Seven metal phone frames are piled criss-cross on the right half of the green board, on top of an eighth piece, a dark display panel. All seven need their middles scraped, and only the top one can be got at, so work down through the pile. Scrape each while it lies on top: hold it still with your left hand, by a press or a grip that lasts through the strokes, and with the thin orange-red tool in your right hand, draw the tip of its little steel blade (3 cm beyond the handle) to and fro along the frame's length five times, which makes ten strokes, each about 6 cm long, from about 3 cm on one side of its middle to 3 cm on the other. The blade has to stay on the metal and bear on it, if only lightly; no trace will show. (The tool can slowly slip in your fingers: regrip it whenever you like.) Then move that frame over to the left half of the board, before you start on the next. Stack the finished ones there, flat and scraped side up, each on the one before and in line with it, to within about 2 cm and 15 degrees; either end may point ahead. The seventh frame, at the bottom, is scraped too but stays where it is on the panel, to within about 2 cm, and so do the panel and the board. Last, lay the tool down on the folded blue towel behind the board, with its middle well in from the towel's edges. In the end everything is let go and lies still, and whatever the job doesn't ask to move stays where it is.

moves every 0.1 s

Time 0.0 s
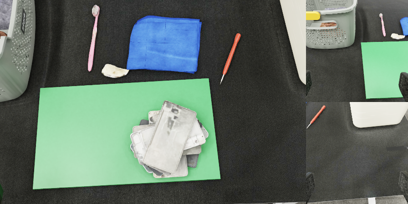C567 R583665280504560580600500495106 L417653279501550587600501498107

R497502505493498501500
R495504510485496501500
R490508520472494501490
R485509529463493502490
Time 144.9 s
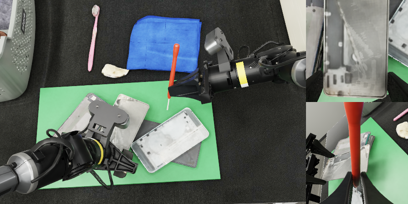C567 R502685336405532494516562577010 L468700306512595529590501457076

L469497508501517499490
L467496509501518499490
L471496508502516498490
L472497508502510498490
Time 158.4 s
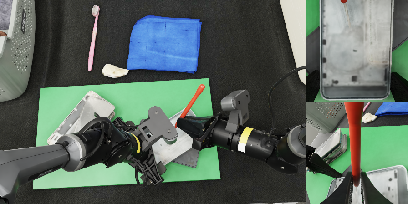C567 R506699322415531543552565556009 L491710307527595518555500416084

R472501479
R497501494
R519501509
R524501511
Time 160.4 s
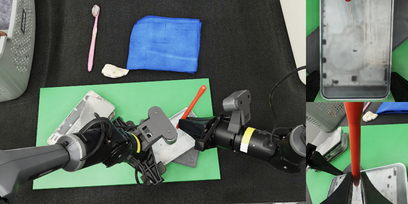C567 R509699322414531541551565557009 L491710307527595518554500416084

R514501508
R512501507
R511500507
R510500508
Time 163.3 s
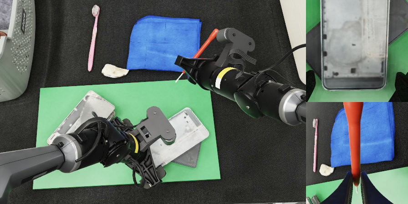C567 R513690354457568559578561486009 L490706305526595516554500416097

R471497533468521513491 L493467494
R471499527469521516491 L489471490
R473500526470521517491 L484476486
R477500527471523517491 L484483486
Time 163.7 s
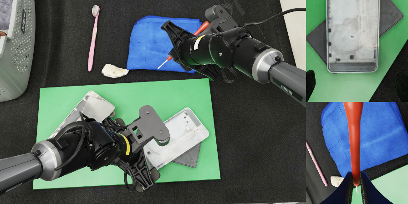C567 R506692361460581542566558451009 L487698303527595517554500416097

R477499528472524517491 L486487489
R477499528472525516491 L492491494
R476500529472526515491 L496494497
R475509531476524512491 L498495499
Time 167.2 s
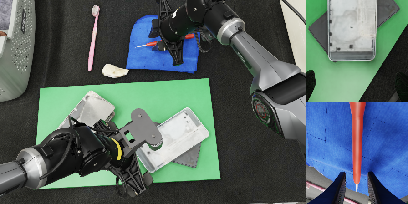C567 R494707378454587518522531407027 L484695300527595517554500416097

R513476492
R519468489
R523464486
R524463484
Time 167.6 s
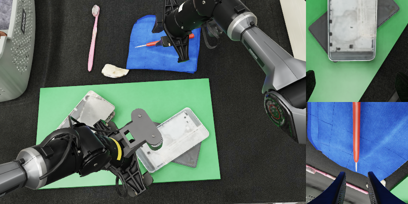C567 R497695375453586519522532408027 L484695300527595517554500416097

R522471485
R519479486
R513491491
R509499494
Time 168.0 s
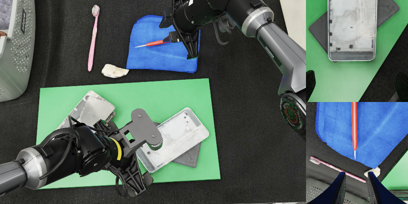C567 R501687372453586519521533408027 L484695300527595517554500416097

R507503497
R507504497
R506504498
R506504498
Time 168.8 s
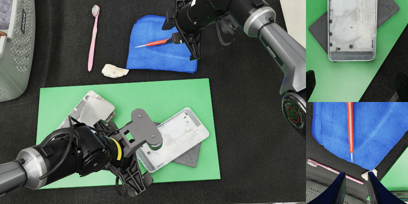C567 R503688371453587518522531407027 L484695300527595517554500416097

hold
hold
hold
hold
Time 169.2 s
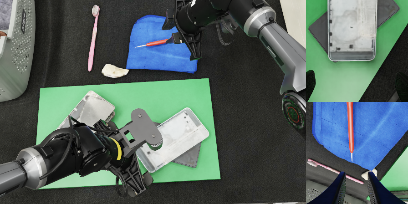C567 R503688371453587518522531407027 L484695300527595517554500416097

hold
hold
hold
hold
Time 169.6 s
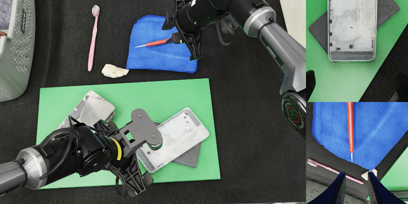C567 R503688371453587518522531407027 L484695300527595517554500416097

hold
hold
hold
hold
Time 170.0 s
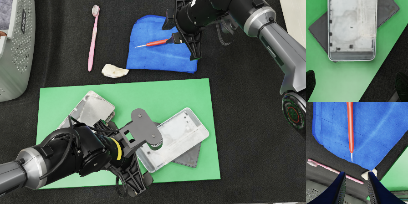C567 R503688371453587518522531407027 L484695300527595517554500416097

done
